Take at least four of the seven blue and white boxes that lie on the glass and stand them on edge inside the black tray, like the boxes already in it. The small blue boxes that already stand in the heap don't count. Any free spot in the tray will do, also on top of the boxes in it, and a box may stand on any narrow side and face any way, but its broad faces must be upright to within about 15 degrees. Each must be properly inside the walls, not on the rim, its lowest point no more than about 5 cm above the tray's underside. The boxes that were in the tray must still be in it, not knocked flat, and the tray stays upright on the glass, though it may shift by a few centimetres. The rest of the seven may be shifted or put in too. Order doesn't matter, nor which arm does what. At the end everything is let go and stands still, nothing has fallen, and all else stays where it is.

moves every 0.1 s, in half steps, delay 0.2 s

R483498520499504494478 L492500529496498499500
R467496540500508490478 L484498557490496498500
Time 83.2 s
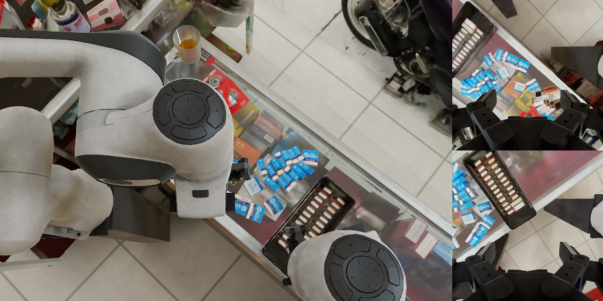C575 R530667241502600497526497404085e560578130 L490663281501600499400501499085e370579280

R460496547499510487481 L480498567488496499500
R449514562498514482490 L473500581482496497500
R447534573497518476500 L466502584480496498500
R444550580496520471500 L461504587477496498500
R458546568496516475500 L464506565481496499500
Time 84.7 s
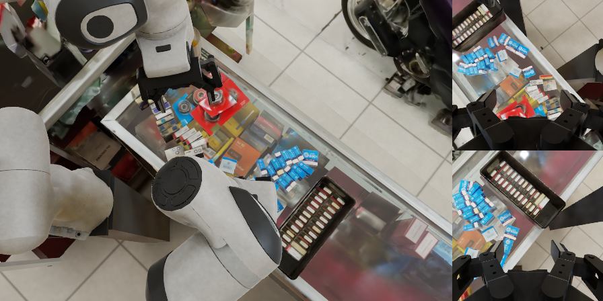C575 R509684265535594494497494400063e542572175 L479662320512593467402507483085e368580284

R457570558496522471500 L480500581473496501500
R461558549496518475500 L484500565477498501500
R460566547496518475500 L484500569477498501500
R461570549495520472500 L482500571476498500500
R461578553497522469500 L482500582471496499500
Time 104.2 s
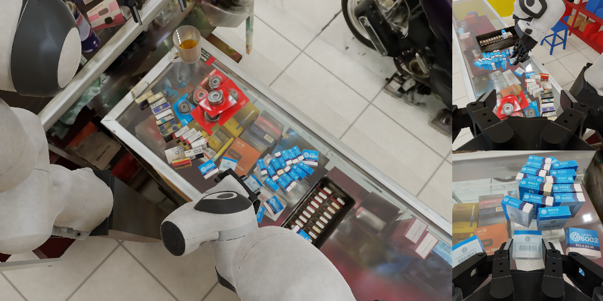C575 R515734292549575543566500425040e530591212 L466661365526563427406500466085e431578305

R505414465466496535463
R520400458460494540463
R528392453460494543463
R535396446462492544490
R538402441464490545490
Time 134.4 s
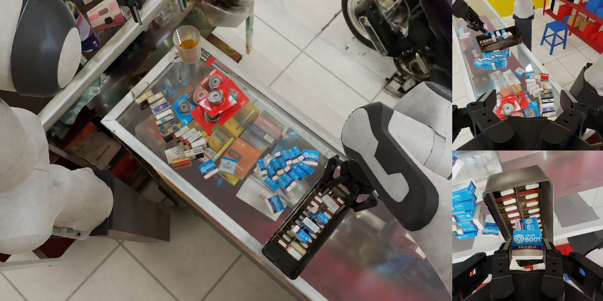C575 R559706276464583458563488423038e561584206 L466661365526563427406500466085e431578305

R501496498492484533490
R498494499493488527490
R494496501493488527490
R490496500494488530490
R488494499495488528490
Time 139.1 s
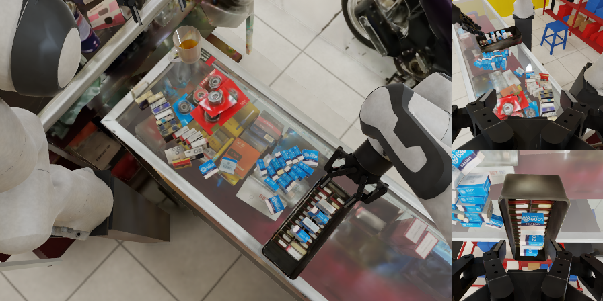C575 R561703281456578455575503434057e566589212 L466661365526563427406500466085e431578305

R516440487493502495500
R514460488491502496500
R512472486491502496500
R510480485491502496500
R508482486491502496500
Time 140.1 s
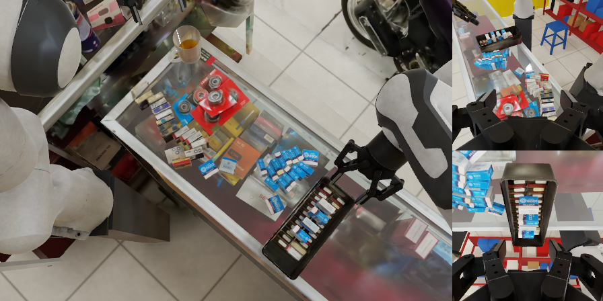C575 R563693280457578454574501433057e565586208 L466661365526563427406500466085e431578305

R500496497
hold
hold
hold
hold
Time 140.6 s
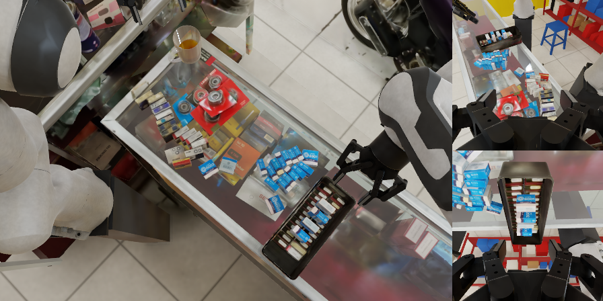C575 R564692280458578453574500433057e565585207 L466661365526563427406500466085e431578305

hold
hold
hold
hold
hold
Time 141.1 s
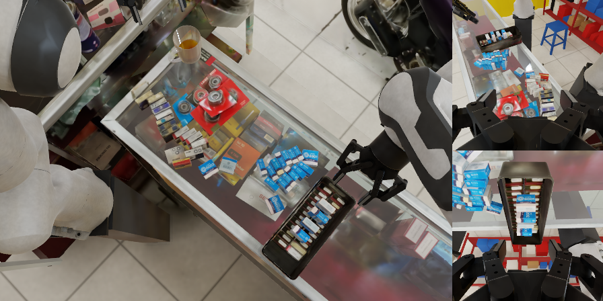C575 R564692280458578453574500433057e565585207 L466661365526563427406500466085e431578305

hold
hold
hold
hold
hold
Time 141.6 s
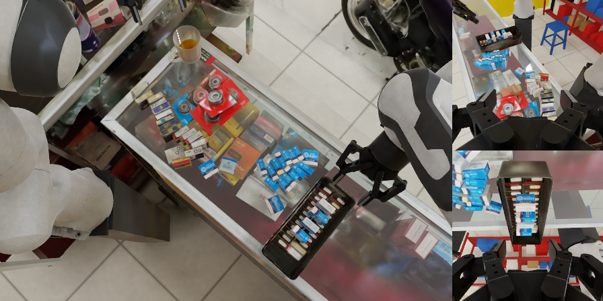C575 R563692279458577453574500433057e565585207 L466661365526563427406500466085e431578305

done
